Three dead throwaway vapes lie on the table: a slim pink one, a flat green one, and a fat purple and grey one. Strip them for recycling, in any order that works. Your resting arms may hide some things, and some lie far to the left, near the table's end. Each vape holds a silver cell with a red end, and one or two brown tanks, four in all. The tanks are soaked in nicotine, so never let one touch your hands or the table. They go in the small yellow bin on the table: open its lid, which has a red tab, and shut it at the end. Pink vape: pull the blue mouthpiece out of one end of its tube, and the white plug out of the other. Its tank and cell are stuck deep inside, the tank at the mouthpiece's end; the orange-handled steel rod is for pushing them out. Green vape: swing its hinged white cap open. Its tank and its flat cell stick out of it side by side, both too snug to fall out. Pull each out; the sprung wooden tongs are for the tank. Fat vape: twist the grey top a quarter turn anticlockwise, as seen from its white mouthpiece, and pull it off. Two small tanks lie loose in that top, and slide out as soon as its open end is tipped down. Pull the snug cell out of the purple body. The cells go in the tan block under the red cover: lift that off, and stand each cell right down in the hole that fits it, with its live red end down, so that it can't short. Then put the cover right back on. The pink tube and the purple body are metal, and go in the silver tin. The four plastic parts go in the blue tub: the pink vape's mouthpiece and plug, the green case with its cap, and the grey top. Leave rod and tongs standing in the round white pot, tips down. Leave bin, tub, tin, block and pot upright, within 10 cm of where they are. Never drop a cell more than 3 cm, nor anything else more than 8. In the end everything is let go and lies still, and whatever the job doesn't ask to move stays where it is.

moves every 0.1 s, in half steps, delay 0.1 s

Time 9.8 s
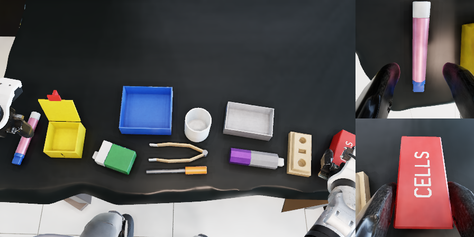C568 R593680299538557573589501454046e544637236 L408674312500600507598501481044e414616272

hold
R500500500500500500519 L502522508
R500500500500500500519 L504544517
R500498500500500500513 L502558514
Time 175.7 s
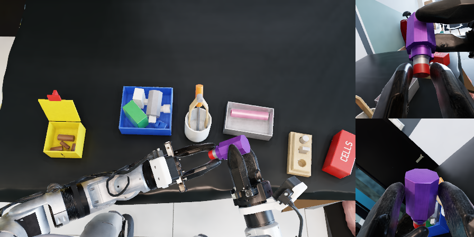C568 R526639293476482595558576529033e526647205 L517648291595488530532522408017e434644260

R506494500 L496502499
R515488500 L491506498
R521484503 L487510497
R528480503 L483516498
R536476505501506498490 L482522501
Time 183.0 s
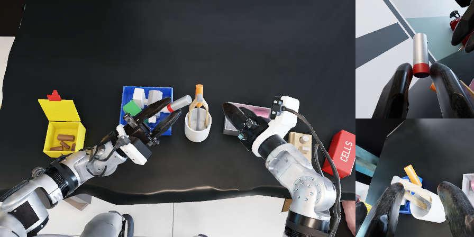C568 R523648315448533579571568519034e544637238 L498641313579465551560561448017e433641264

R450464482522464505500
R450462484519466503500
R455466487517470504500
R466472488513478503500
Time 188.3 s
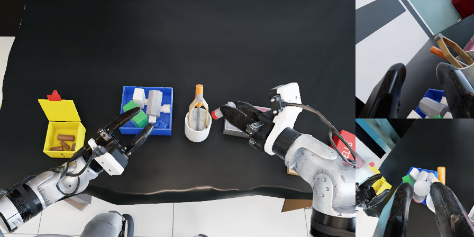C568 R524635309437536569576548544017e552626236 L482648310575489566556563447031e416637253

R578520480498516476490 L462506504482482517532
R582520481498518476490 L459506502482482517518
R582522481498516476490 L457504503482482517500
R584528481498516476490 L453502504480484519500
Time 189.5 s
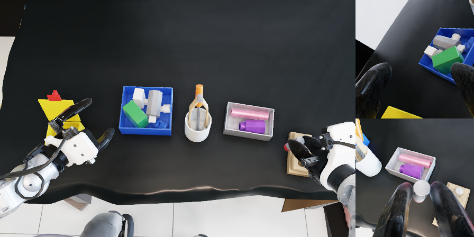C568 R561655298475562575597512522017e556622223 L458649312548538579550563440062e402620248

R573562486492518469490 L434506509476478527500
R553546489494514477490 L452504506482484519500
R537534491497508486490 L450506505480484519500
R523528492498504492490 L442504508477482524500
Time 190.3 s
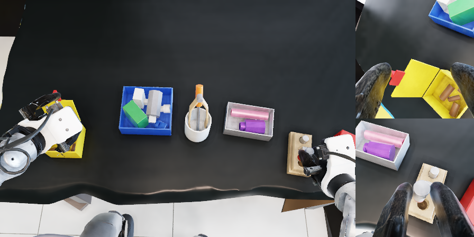C568 R568666298486565575599502517017e555625224 L443650314521566573546559433062e402611254

R515506492 L452512506483482521500
R515504494 L452514506483482521500
R513502495 L459516500486486516500
R513504495 L464514503487488516500
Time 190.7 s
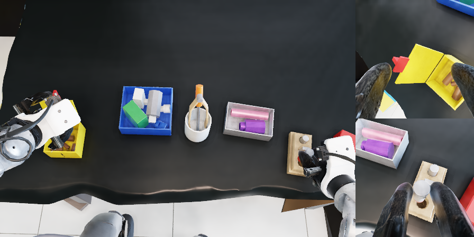C568 R568667297487565574599502516017e555626224 L439651315510573568545557431062e403610258

R511502495 L466512505487488516500
R509500496 L466510505487486516500
R505500497 L465514501487484516500
R504498499 L465514501487486516500
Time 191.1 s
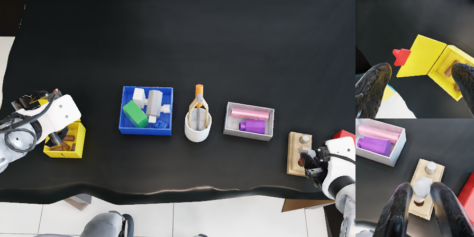C568 R569667297488566574599501515017e555626224 L436652315501578562543556429062e404609261

L469510502491488513500e505488513
L476506502496492507500
L480504501497492505500
L484500504
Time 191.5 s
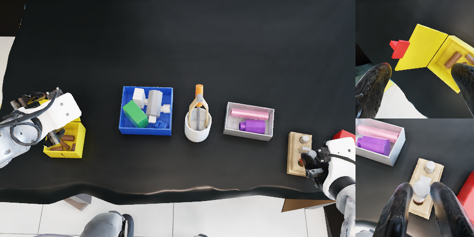C568 R569667297488566574599501515017e555626224 L435653315497580559543555428062e405608263

L485498506500494502500
L485498506
L489498505
L495496503
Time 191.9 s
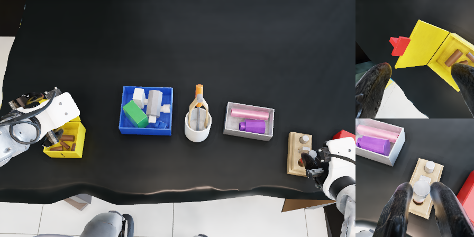C568 R569667297488566574599501515017e555626224 L433654315496581559544554429062e405608263

L497496503
L497498503
hold
hold
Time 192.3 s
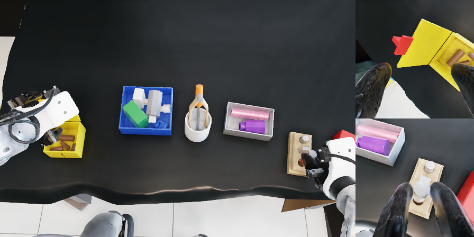C568 R570667297488566574599501515017e555626224 L433653316495580560544555429062e405608263

hold
hold
R501508496504500499490 L496522516
R502516491506500500490 L491542531
R500514494 L490556544500498502500
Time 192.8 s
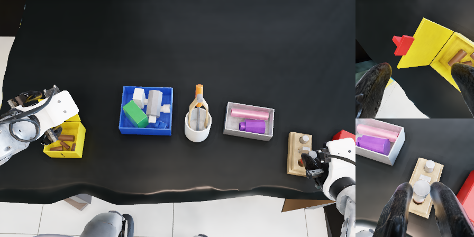C568 R570668296488565575599500515017e555626223 L432656318495580559545555429062e406610264

R500508498 L493562545
R500504498 L493542529
R500506498 L495518512
R498508499 L501498489503502495500
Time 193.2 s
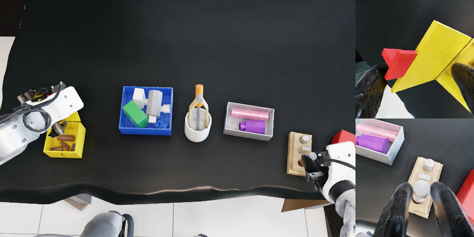C568 R570668296489564576599500515017e554627223 L430664323493580559545556430062e407613264

R497510497 L508490475508504490500
R498508499 L512486468515506486495
R500510498 L519484468523506486495
R498510499 L519486468531506484490
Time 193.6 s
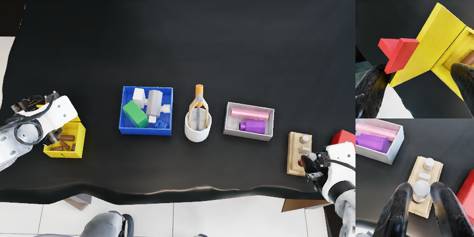C568 R570669296489564576599500514017e554627223 L428664316497575566547559434056e403612257

R496508499 L519486468537508482492
R496508499 L517486469540510479489
R496510499 L517486471542510479492
R496510499 L517490471540510479493
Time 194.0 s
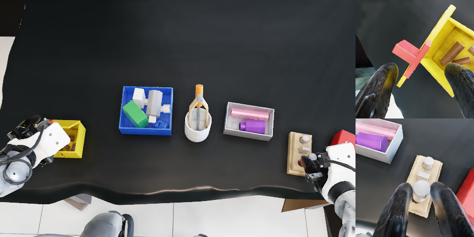C568 R570670296489564576599500514017e554627223 L428665308505561579550567445043e400611247

R496510499 L517494469538510480500
R496510499 L512506468530508482500
R496510501 L508516465525508483500
R496512499 L507524469521508486500
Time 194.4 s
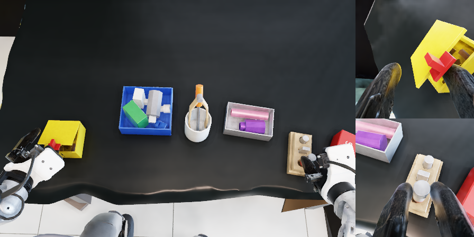C568 R570670296489563577599500514017e554628223 L429666303514544589555571457041e400615240

R496514499 L505532470517506487500
R495516497 L505540478512506489500
R495520495 L504546484510506491500
R495522495 L499532471505504495500
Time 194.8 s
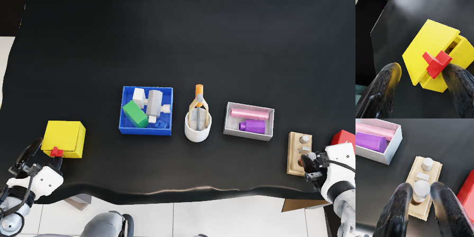C568 R571670297489562578599499515017e553628224 L430671302519534592558572462041e401619236

R494524493 L493520456
R494526491494500501490 L494506454
R493526489492500502490 L500506467
R493526489492500502490 L501504471
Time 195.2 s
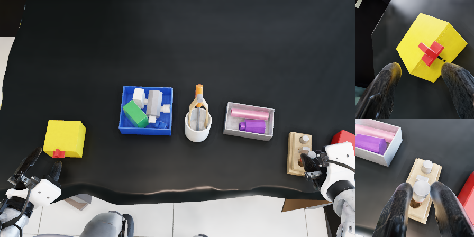C568 R571670298489561578599498516017e553628224 L428672296520532593557573462041e402621234

R493528487491500504490 L501506471
R493528487491500504490 L501506471
R493530487491502504490 L501506473
R493530487490502502490 L501506473
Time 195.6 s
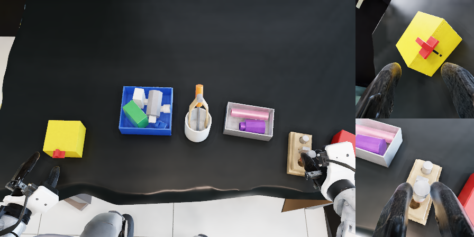C568 R571670298488561578599498516017e553628224 L428672294520532593557573463041e401620233

R492530485490502502490 L501506471
R492532485490500502490 L499506473
R492532485491500504490 L503506479495498497500
R492532485491502504490 L502506483495498497500
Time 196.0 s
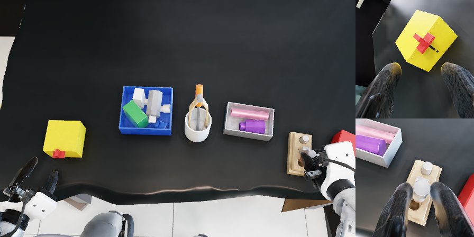C568 R571670298488560579599498516017e553629225 L427672291520532593557573463041e401619232

R492532484489502505490 L502506485495498497500
R492532484488502503490 L503508487495498497500
R492532484488502503490 L505508486495500497500
R492532484491502504490 L503508487495500497500
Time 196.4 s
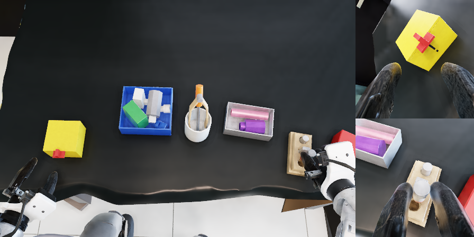C568 R571670298489560579599498516017e553629225 L427673291520533592557573462041e401619232

R492532484491502504490 L503506489
R492532484489502505490 L502502493
R494532483489502505490
R492532484489502505490
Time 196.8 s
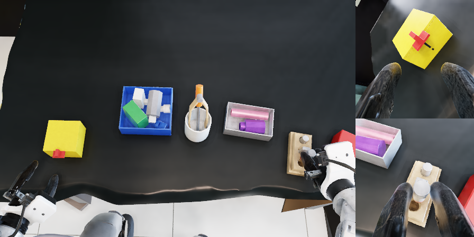C568 R571670298489560579599498516017e553629225 L428673290520533592558572461041e401619231

R492532484489502505490
R492532484489502505490
R492508485487502505490
R495486487485502506490
R492490485487500505490
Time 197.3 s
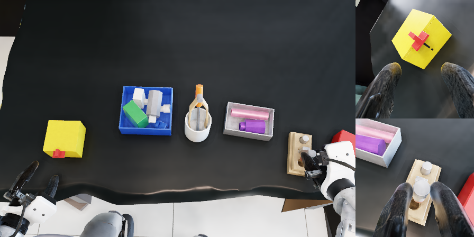C568 R571670297489564576599499515017e553628224 L428673289520533592558572461041e401619231

R489494490
R491498496
R495498497
hold
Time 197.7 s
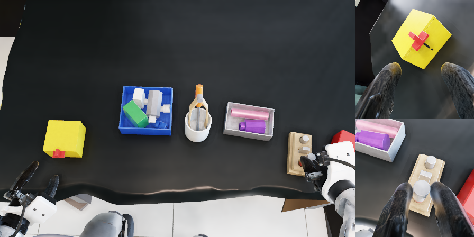C568 R570669296488566574599501516017e554626223 L428673289520533592558572461041e401619231

hold
hold
hold
R500502500
R500504500
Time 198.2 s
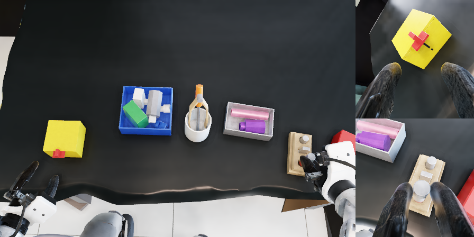C568 R569669296488566574599501516017e554626223 L428673289520533592558572461041e401619231

R500506500
R500508500
R498510500
R498510500
R496510501
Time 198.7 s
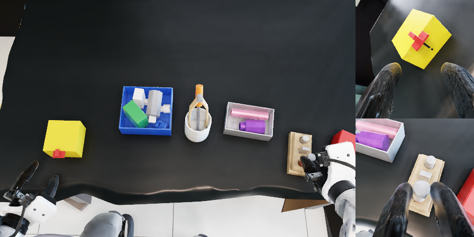C568 R570670296488565575599501515017e554627223 L428673289520533592558572461041e401619231

R496508501
R496508501
R498510500
R498512500
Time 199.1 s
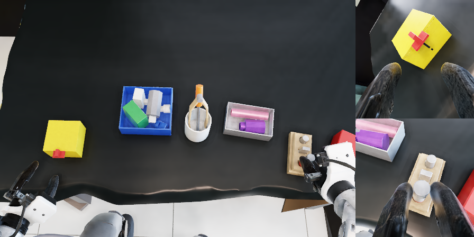C568 R570670296488565575599501515017e554627223 L428673289520533592558572461041e401619231

R499514502
R498520500
R498524499
R498522500
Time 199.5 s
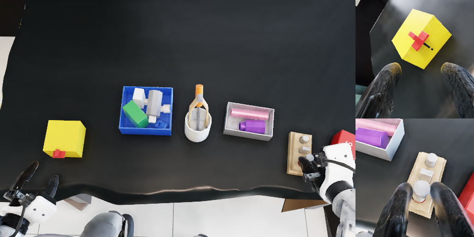C568 R570672296488565575599501515017e553628224 L428673289520533592558572461041e401619231

R498516500
R498510500
R498506500
R498506500
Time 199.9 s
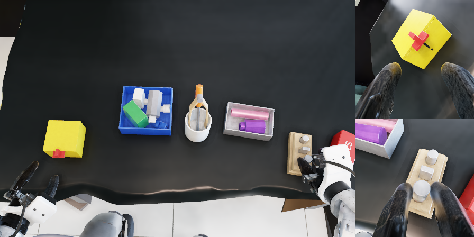C568 R570674296488565575599501515017e553629225 L428673289520533592558572461041e401619231

R498504500
R498504500
R498504500
hold
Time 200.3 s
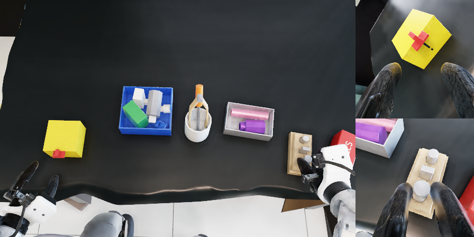C568 R570674296488566575599501515017e553629225 L428673289520533592558572461041e401619231

hold
hold
hold
R498500500502500501514
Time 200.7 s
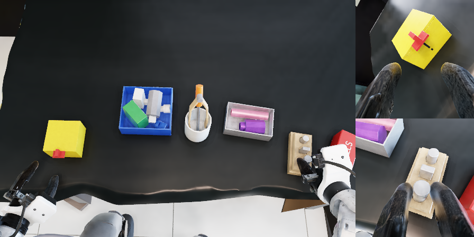C568 R570674296488566574599501515017e553629225 L428673289520533592558572461041e401619231

R498500500502500501511
R500500500500500500508
hold
hold
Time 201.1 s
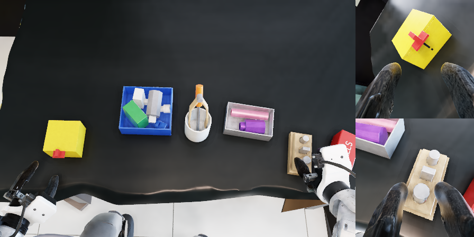C568 R569675296487565575599501516027e553629225 L428673289520533592558572461041e401619231

hold
R503462489500502500500
R505424480
R512422482502516500500
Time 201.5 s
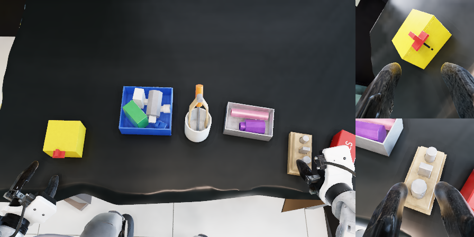C568 R572668293490567574599500513027e554627222 L428673289520533592558572461041e401619231

R516444490504528501500
R528472489504536499500
R538480486503540497500
R544492487501540498537
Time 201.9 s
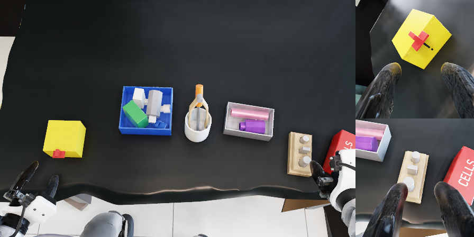C568 R577664290507566575600498492035e555624217 L428673289520533592558572461041e401619231

R542502485502540500537
R540512488502538501523
R535516491500532502505
R530514495500526502500
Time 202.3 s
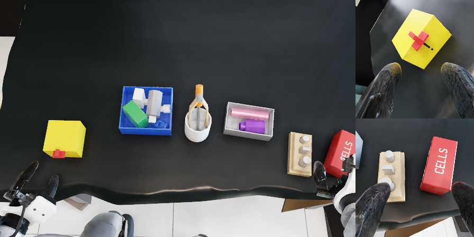C568 R582665289521566572596499473064e554626216 L428673289520533592558572461041e401619231

R521508495500518500500
R516508498500514502500
R513508501500514502500
R513512501500516502500
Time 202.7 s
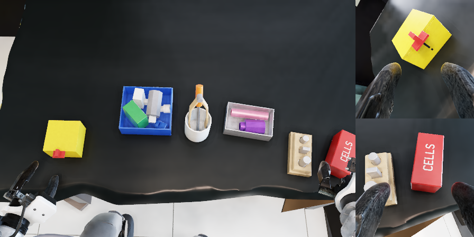C568 R586667288528566570593500463064e553628218 L428673289520533592558572461041e401619231

R512514499500514500500
R515512500500514500500
R513510501500512500500
R509506502500508500500
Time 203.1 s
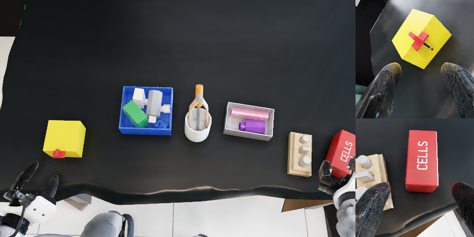C568 R588669289533566567590501455064e552630219 L428673289520533592558572461041e401619231

R504502499
hold
hold
hold
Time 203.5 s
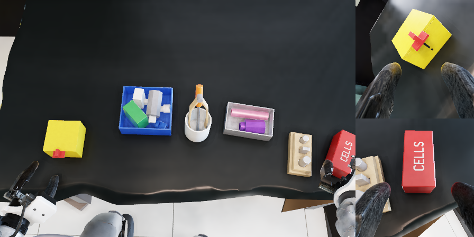C568 R588670289534566567589501454064e552631222 L428673289520533592558572461041e401619231

R506516515
R513530528
R519542534
R522550529
R522552529
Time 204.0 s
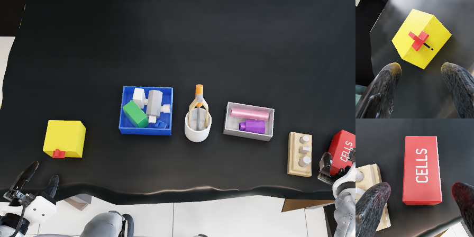C568 R591674295534565568589502454064e551631229 L428673289520533592558572461041e401619231

R523552527
R515538511
R509524494493500498500
R502510493495498497472
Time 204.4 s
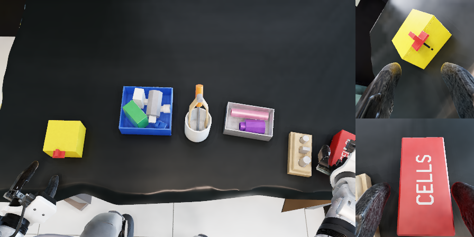C568 R594681299535566566588501452064e549630238 L428673289520533592558572461041e401619231

R498502500500498498472
R497500503500498498484
R497500503500498498489
R497500503500498498489
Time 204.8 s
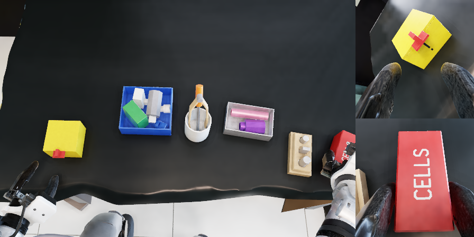C568 R594681298535566566588500453047e549631238 L428673289520533592558572461041e401619231

R497500503500498500489
R497476503
R498452500
R499434502
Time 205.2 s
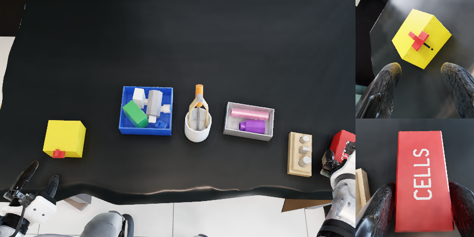C568 R593678298534567566589500454047e550630236 L428673289520533592558572461041e401619231

R500424506
R467420506504486501490
R436414506506474500490
R414434510506468500490
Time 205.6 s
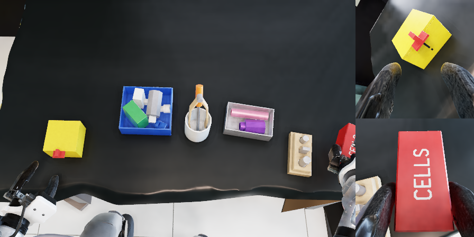C568 R588666298530567568592499460047e553628230 L428673289520533592558572461041e401619231

R411456514506468500490
R420474510504472499490
R452480506504484499490
R474500503504490499490
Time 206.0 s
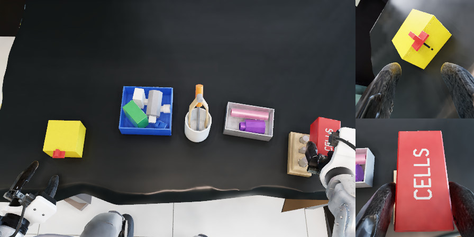C568 R573663299516567573598500478047e553628225 L428673289520533592558572461041e401619231

R488518501504494499490
R490526501502494500490
R494518501
R504516499
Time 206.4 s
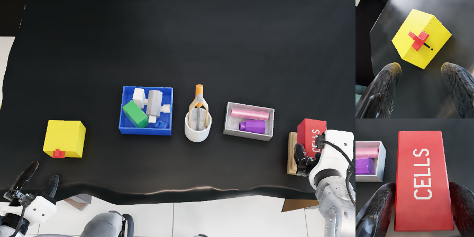C568 R570667300513567573598500482047e552630224 L428673289520533592558572461041e401619231

R506516499
R510516498
R510514498
R510512498
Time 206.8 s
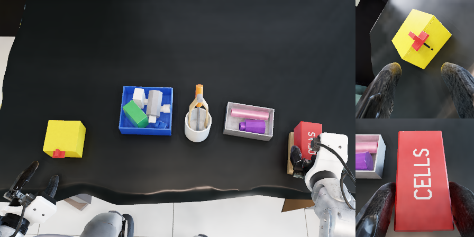C568 R570670299513567573598500482047e552631224 L428673289520533592558572461041e401619231

R508512498
R508510498
R508506500
R508500500
